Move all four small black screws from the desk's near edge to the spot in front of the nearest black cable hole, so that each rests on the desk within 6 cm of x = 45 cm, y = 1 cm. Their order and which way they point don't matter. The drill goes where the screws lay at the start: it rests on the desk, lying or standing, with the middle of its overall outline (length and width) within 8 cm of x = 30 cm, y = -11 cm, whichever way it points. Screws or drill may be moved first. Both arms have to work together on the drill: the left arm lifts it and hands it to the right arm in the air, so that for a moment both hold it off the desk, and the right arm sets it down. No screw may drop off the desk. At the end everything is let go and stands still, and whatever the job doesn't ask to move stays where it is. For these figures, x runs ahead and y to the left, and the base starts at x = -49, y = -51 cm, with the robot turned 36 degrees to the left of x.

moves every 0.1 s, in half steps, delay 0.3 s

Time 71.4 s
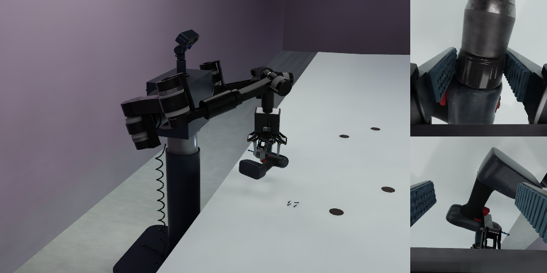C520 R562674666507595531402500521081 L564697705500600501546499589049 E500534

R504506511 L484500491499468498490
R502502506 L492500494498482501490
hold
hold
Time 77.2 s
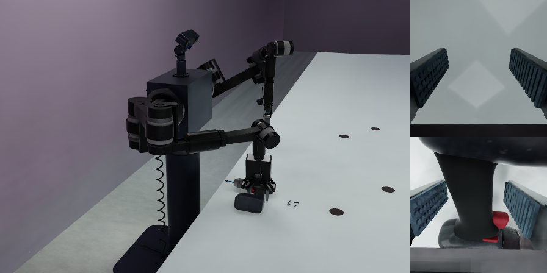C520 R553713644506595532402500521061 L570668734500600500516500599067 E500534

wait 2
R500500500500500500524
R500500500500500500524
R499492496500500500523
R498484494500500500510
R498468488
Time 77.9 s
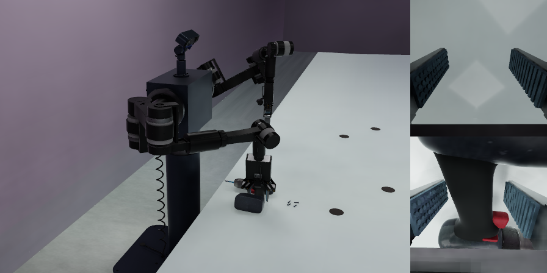C520 R553713645507595532402500521074 L570668734500600500516500599067 E500534

R497454484
R496434476
R496418470
R497420472
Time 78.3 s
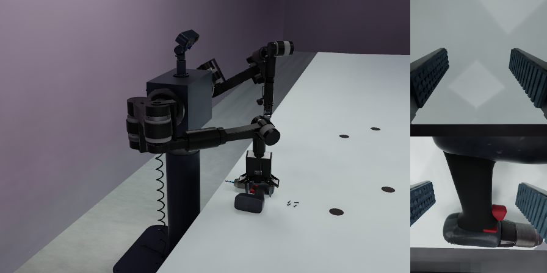C520 R553706643507595532402500521083 L570668734500600500516500599067 E500534

R496432476
R496450482
R498464488
R500482494
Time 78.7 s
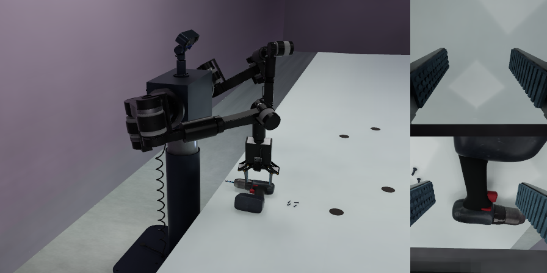C520 R551690637507595532402500521083 L570668734500600500516500599067 E500534

R501496497
hold
hold
hold
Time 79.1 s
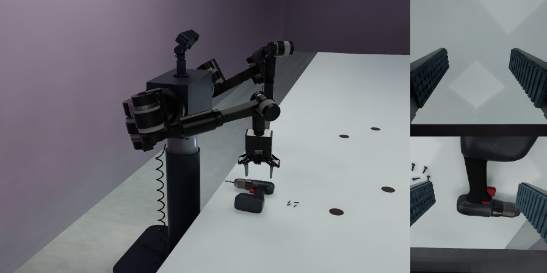C520 R551685636507595532402500521083 L570668734500600500516500599067 E500534

hold
hold
hold
hold
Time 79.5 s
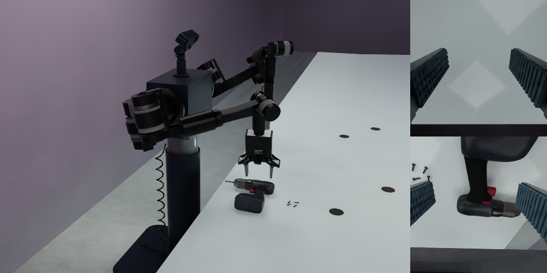C520 R551685636507595532402500521083 L570668734500600500516500599067 E500534

hold
hold
hold
hold
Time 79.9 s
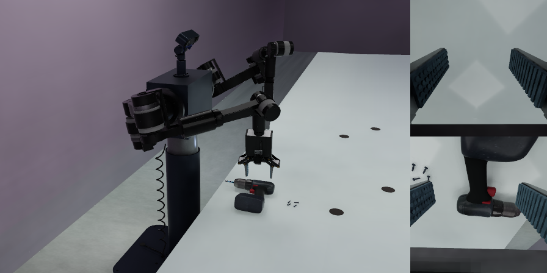C520 R551685636507595532402500521083 L570668734500600500516500599067 E500534

hold
hold
hold
hold
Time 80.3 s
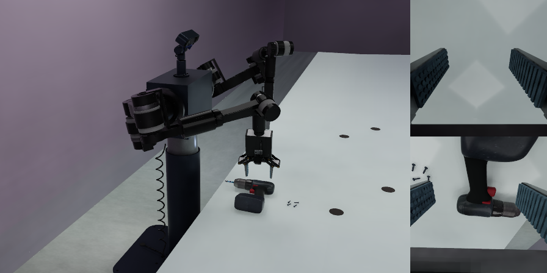C520 R551685636507595532402500521083 L570668734500600500516500599067 E500534

done
